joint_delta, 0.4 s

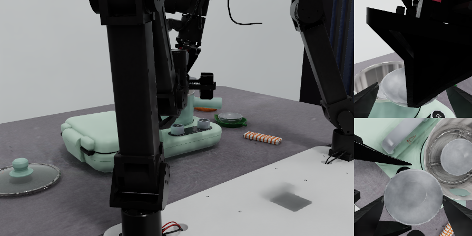R joints 46 112 118 -84 1 1, 285 -17 203, 14 13 -98, 70 -71 0, 78. L joints -50 85 25 59 -5 2, 278 -4 187, 70 -72 -4, -72 -70 0, 87. Camera -440 593 361, 75 -61 -27, -63 -78 0

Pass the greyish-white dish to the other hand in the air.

R500500500500500500488 L504520524504505498501
